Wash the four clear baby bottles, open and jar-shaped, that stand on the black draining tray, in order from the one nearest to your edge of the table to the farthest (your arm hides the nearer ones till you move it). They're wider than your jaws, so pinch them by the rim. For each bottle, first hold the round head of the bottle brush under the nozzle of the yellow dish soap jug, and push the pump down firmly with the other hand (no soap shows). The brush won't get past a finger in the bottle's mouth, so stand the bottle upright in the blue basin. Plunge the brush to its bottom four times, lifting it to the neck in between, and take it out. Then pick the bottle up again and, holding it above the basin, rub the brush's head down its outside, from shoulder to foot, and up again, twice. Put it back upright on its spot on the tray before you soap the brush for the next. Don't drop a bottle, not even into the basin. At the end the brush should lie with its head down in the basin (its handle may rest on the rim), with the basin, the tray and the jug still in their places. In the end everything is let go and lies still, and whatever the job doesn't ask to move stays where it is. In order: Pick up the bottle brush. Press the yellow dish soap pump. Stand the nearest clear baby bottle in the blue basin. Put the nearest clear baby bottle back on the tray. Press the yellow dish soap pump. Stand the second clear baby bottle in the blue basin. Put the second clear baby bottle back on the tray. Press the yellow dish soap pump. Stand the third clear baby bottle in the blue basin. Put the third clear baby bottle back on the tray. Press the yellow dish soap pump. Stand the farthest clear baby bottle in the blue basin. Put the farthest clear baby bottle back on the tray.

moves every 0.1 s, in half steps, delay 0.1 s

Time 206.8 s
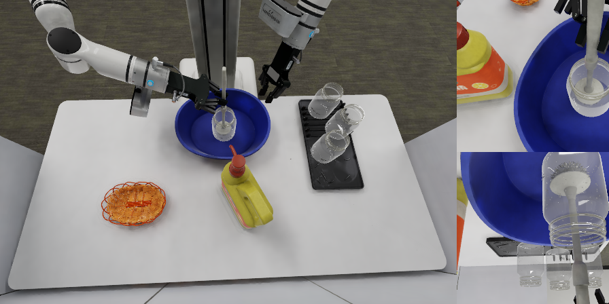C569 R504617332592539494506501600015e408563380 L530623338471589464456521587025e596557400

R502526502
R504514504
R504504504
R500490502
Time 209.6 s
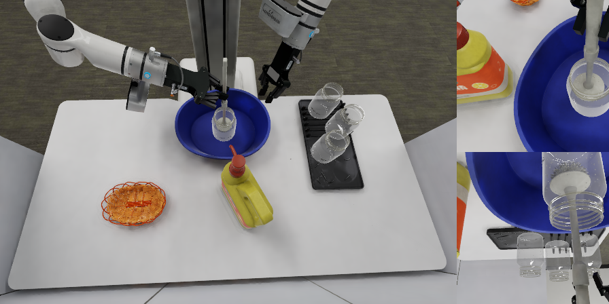C569 R505611332592539495505501600015e405561380 L530623338471589464456521587025e596557400

R500528504
R502528504
R502528502
R504526502
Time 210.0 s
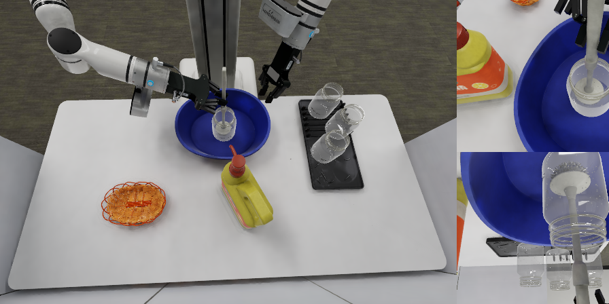C569 R504617332592539494506501600015e408563380 L530623338471589464456521587025e596557400

R504524502
R502514504
R502504504
R500490504
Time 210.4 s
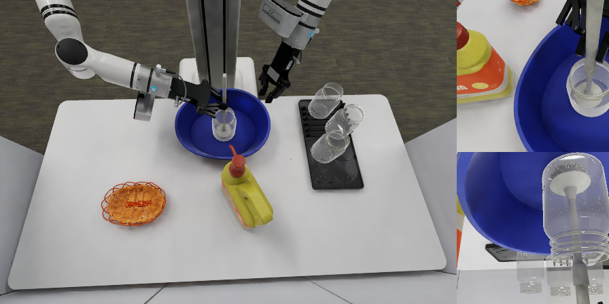C569 R505620332592539494506500600015e410564380 L530623338471589464456521587025e596557400

R500478502
R496472500
R494474500
R494474502
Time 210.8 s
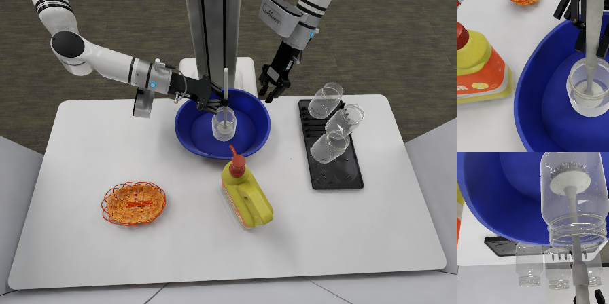C569 R506615332592538495505500600015e407563380 L530623338471589464456521587025e596557400

R494474500
R494474500
R494474500
R494476502
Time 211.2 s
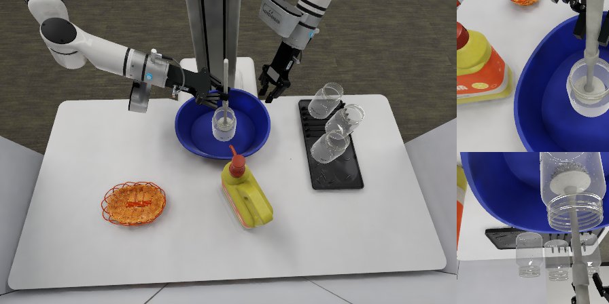C569 R506609332592538495505500600015e404560380 L530623338471589464456521587025e596557400

R494476502
R496474502
R496474500
R496474500
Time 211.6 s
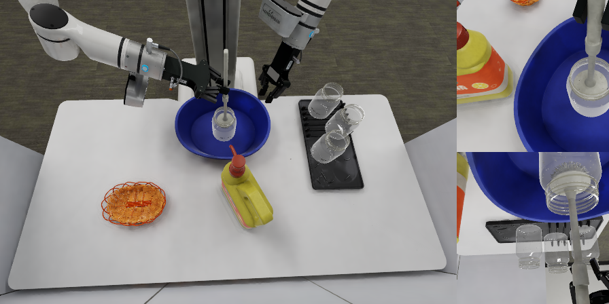C569 R505603332592538495506500600015e401558380 L530623338471589464456521587025e596557400

R496472500
R496472500
R496498500
R498520500
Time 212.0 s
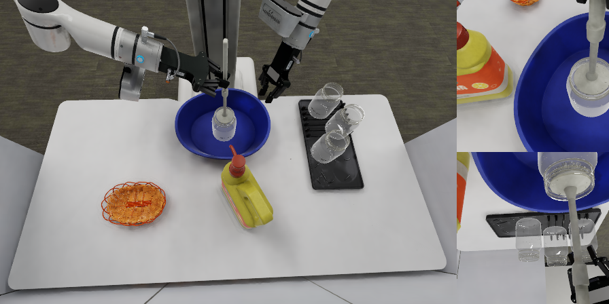C569 R505599332592539495506501600015e400556379 L530623338471589464456521587025e596557400

R500530502
R500530506
R500530504
R500530504
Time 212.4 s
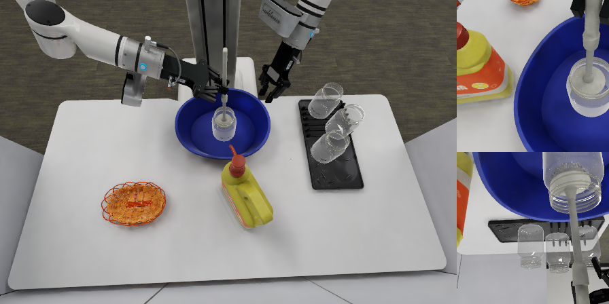C569 R505605331592539494506501600015e402558380 L530623338471589464456521587025e596557400

R500530504
R500526504
R500526504
R500528504
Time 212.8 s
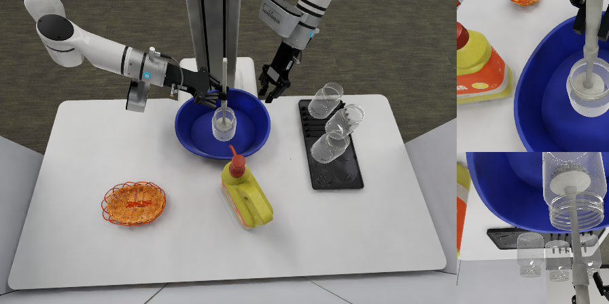C569 R505611331592539495505501600015e405561380 L530623338471589464456521587025e596557400

R500530504
R502528504
R502526504
R504526502
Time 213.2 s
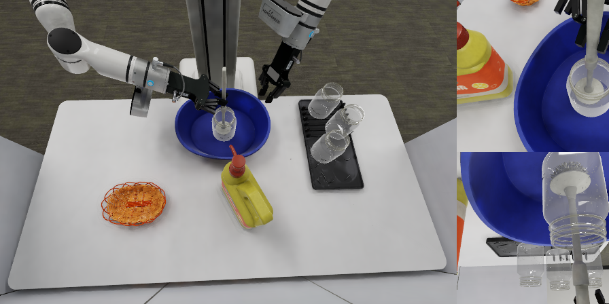C569 R504617332592539494506501600015e408563380 L530623338471589464456521587025e596557400

R502526502
R504514504
R504504504
R500490502
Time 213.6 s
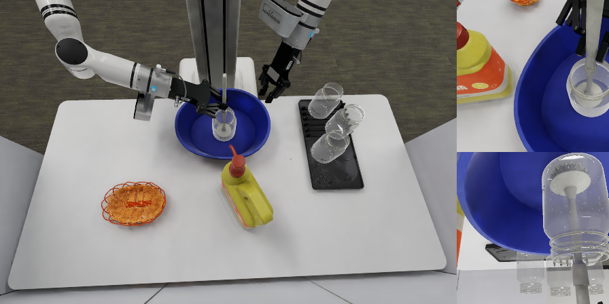C569 R505620332592539495506500600015e410564380 L530623338471589464456521587025e596557400

R500478502
R496472500
R494474502
R494474500
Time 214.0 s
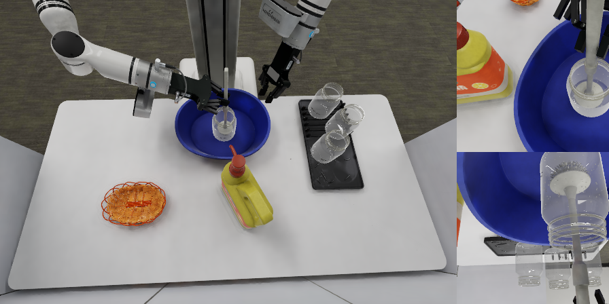C569 R506615332592538495506500600015e408563380 L530623338471589464456521587025e596557400

R494474500
R494474500
R494476502
R494474502
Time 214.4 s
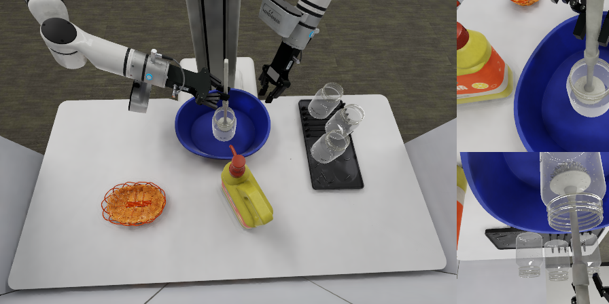C569 R506609332592538495505500600015e404560380 L530623338471589464456521587025e596557400

R494474500
R494474500
R496474500
R498474502
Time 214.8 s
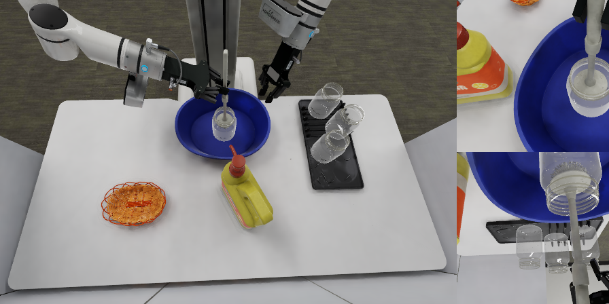C569 R505603332592538495506500600015e401558380 L530623338471589464456521587025e596557400

R498472500
R496472500
R496496500
R496520500
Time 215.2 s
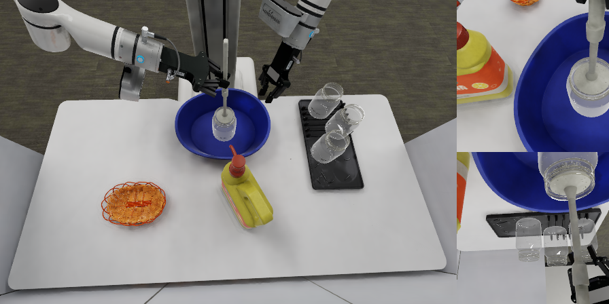C569 R505599332592539495506501600015e400557379 L530623338471589464456521587025e596557400

R498530502
R500532506
R502530504
R502530504
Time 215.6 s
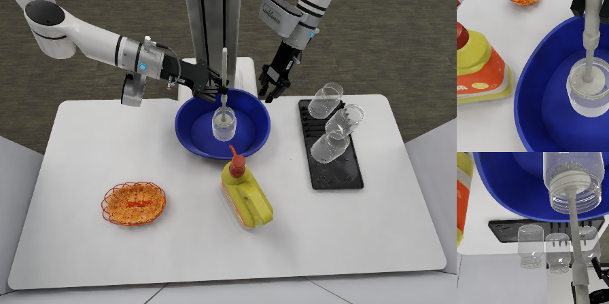C569 R505605331592539494506501600015e402558380 L530623338471589464456521587025e596557400

R500530504
R500526506
R500526504
R500528504
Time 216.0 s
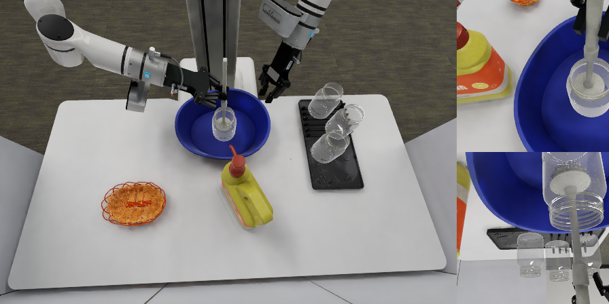C569 R505611332592539495505501600015e405561380 L530623338471589464456521587025e596557400

R502528504
R502526504
R502526502
R502526502
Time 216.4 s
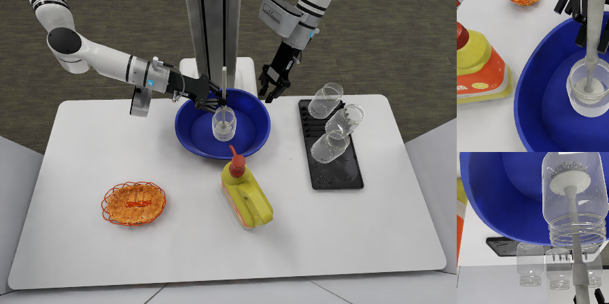C569 R504617332592539494506501600015e408563380 L530623338471589464456521587025e596557400

R504526504
R504516504
R504504502
R500490502
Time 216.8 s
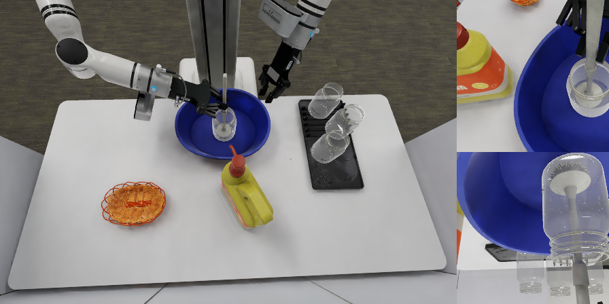C569 R505620332592539495506500600015e410564380 L530623338471589464456521587025e596557400

R500478502
R496472500
R492474500
R494474502
